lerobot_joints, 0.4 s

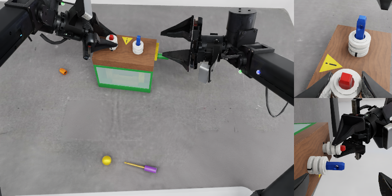R joints 9 99 68 4 -68 -115, 403 -88 222, 19 97 -17, 9 15 98, 70. L joints -12 121 107 -44 56 55, 450 52 185, 8 -87 -48, -100 -9 0, 29. Camera 1 4 704, 46 -7 -89, -4 -100 5
{"right_j1.pos": 8.6, "right_j2.pos": 99.1, "right_j3.pos": 68.4, "right_j4.pos": 3.6, "right_j5.pos": -68.4, "right_j6.pos": -115.4, "right_grip.pos": 61, "left_j1.pos": -12.1, "left_j2.pos": 120.6, "left_j3.pos": 106.6, "left_j4.pos": -44.4, "left_j5.pos": 56.4, "left_j6.pos": 55.0, "left_grip.pos": 26}

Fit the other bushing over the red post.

{"right_j1.pos": 8.6, "right_j2.pos": 99.1, "right_j3.pos": 68.4, "right_j4.pos": 3.6, "right_j5.pos": -68.4, "right_j6.pos": -115.4, "right_grip.pos": 62, "left_j1.pos": -12.2, "left_j2.pos": 120.7, "left_j3.pos": 104.5, "left_j4.pos": -42.4, "left_j5.pos": 56.0, "left_j6.pos": 55.0, "left_grip.pos": 0}
